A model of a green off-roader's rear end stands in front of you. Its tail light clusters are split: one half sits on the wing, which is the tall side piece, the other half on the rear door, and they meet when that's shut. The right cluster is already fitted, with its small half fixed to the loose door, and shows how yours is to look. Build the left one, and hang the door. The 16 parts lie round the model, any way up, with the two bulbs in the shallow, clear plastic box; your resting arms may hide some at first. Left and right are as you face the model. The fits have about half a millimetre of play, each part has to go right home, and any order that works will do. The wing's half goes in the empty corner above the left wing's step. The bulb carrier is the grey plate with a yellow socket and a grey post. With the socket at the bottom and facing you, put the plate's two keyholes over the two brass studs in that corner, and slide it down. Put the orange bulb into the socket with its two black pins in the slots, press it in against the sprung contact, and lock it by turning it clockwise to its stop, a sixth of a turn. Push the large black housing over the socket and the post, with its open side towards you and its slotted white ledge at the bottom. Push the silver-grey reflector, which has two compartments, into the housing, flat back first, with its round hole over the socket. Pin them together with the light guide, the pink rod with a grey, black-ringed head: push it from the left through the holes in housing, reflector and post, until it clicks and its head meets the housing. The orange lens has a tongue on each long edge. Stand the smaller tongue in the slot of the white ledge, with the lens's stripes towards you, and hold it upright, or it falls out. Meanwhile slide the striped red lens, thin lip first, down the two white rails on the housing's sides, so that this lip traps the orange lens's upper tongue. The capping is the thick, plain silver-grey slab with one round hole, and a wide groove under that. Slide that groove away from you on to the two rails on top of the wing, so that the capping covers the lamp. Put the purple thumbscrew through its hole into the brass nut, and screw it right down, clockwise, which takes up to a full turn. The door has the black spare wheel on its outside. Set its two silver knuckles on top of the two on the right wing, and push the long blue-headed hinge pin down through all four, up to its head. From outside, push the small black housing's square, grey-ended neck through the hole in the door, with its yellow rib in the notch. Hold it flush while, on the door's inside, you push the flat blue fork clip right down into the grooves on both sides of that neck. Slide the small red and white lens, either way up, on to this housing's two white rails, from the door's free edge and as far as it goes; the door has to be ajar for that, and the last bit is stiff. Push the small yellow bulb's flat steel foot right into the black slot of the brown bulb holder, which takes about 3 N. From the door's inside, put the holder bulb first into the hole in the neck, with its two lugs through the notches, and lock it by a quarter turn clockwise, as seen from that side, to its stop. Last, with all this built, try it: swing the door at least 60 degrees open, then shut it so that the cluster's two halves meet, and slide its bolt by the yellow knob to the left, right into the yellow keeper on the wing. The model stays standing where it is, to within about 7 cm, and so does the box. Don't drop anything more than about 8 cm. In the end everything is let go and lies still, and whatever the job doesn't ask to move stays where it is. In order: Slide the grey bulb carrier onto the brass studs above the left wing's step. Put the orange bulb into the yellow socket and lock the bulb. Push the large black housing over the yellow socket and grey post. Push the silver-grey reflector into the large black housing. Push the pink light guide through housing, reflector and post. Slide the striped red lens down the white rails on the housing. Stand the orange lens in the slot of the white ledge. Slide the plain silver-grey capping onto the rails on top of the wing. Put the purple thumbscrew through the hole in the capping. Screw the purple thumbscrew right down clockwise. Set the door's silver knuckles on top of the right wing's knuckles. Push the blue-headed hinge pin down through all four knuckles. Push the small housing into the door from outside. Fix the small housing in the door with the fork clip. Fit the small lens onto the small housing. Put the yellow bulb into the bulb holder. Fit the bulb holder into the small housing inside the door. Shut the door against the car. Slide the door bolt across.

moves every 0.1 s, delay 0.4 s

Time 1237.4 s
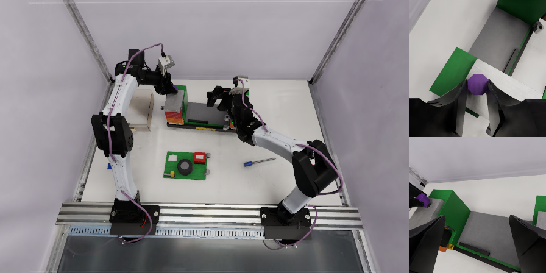C560 R514679407470507595592530526089 L469690415584547526534491406026

L500505500
L499505501
L499504501
L499504501
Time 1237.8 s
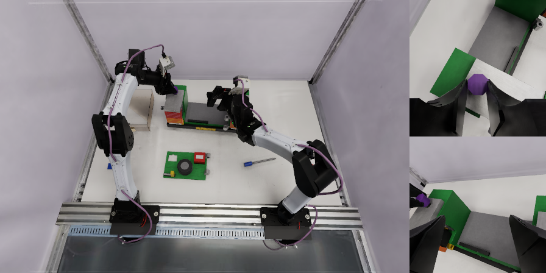C560 R514679407470507595592530526089 L469690415585547524531493405026

L499504501
L499504501
L499504501
L499504501
